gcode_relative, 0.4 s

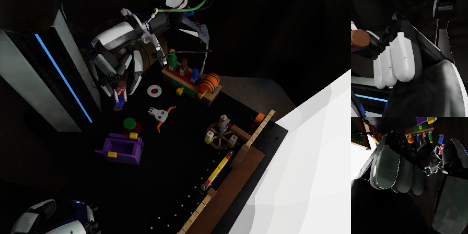R 427 -282 213, -69 65 -31, -72 -61 32, 17, tips 38 93 69, 39 51 73, 24 75 5, 40 72 -8, 55 71 -20. L 328 -32 195, 18 -48 -86, -48 -80 35, 27, tips 18 -98 81, 18 -45 82, 14 -73 18, 31 -74 7, 48 -74 -3. Camera 628 -214 665, -28 38 -88, 80 59 0

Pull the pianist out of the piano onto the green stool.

T1 G91 G1 X0.0 Y0.0 Z0.0 A0.0 B0.0 C0.0 S22.3
T2 G91 G1 X0.2 Y-0.8 Z-20.6 A2.3 B-12.3 C-10.2 S0.0
